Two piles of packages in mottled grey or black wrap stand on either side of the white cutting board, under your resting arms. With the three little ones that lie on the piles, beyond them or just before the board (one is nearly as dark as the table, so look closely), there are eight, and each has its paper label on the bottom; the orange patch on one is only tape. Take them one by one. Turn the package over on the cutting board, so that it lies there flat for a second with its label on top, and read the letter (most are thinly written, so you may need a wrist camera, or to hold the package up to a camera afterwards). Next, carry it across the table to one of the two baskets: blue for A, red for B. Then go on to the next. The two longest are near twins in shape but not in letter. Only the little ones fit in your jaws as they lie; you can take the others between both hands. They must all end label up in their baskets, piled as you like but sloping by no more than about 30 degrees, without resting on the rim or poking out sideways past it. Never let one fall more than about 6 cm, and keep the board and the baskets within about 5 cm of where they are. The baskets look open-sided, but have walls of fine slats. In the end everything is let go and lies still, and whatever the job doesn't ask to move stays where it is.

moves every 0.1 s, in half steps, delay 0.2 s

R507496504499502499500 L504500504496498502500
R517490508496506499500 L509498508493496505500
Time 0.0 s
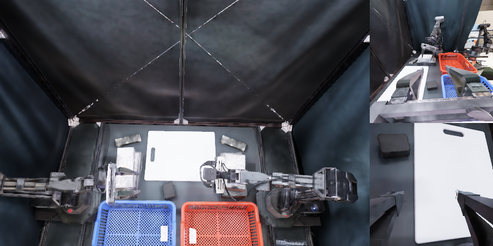C564 R526781325437574525495528404060 L462751306600506508508495400059

R533476517491512498500 L521498516484494509500
R547464523489516498500 L531494525478490513500
R558458528484518497500 L537496533475486515500
R560452529483520498500 L539500540473484518500
R560448532483522498500 L538500542468482517500
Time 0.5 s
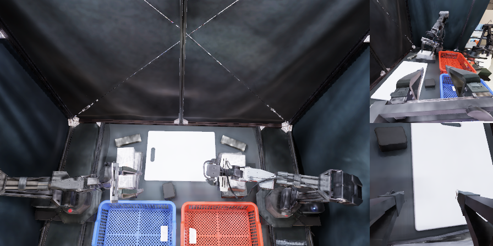C564 R533779327441577524491523403060 L466753308598515510512485402059

R557442532483522498500 L536506543470480519500
R557442530484520499500 L534512544470480519500
R557442530484520499500 L532512542470478519500
R558444531484522499500 L528514541470476519500
R560444532484522497500 L526514542470474519500
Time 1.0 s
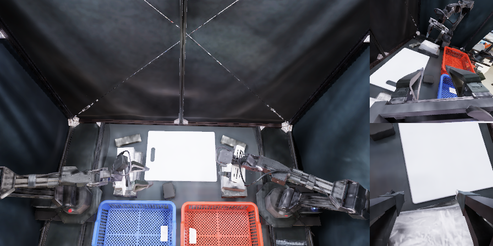C564 R548771333449583522478511403060 L473757315593534516528466410059

R554446530486518498500 L524518543475474518500
R551450527489516498500 L522518544480476520500
R535458521492512500500 L519520544480476520500
R524468516494510500500 L519522541475476518500
R508476510 L517524534473474518500
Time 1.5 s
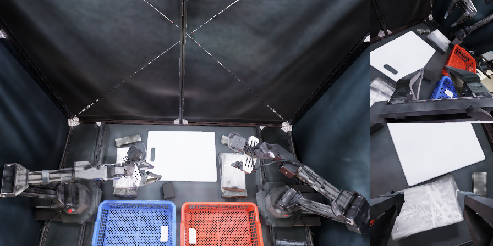C564 R561763339456588518465501407060 L478765322581555521551453428059

R499480507 L516524530471474517500
R496484504 L514526523470476519500
R495484506 L513528522470478519500
R496486504 L514528518470478519500
R496488504 L512530514468476517500
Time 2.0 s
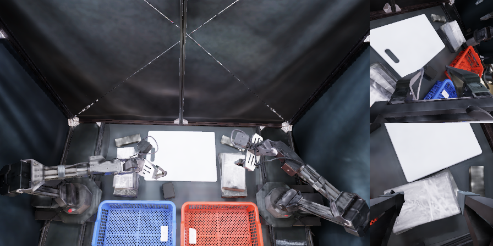C564 R563761340457589517462500407060 L481775326566573520570450449059

R499494504 L510528509467478519500
R499496501 L510526507467480519500
L510526504467480519500
L510526501468478517500
L511524494467480516500
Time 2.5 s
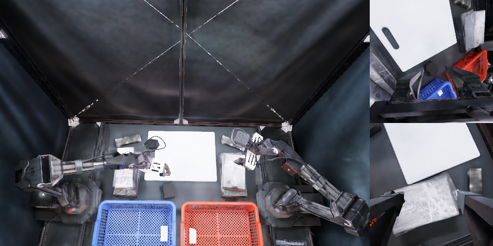C564 R563760341456588518462500408060 L483785326549587508585455473059

L510522495466480517500
L511520491466482517500
L511518491466482517500
L511516488466482517500
L512516487464482516500
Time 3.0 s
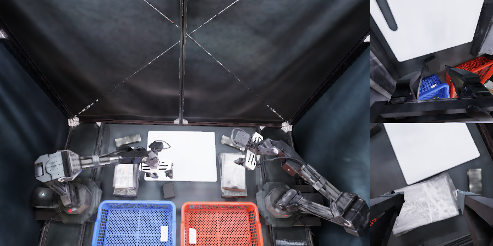C564 R563760341456588518462500408060 L484795323532594489594467496059

L514510488465484515500
L511504491470486513500
L508500494478488510500
L510494498481490507500
L511492499483492504500
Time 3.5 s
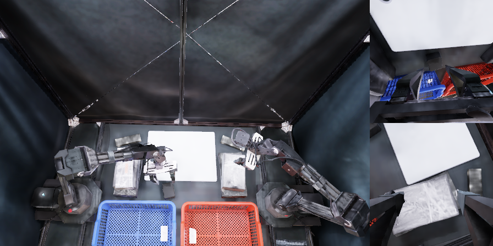C564 R563760341456588518462500408060 L485802318520593468598483513059

L510490498483492504500
L508490500486492504500
L510490501486492504500
L509490502488492505500
L506486505492494500500
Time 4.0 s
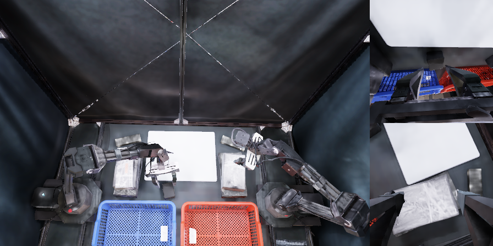C564 R563759341456588518462500408060 L486805315515589456598493518059

L506480508
L505480512
L506480511
L506478511
L506478511
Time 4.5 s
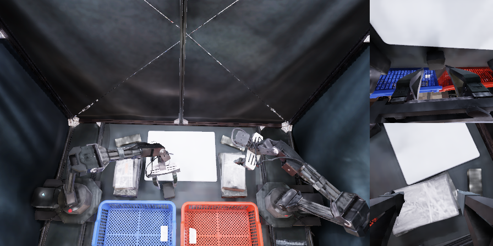C564 R563759341456588518462500408060 L487806314513587452598497521059

L505482510
L505482507
L504486504
L501492501
L500496500
hold
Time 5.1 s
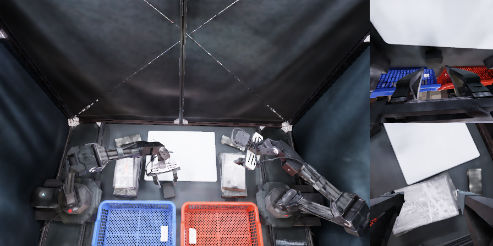C564 R563759341456588518462500408060 L487804315515587452597495522059

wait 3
L500506500
L503510503500500503500
L501514501
L504520501497500506500
L500522500497500506500
L499516499
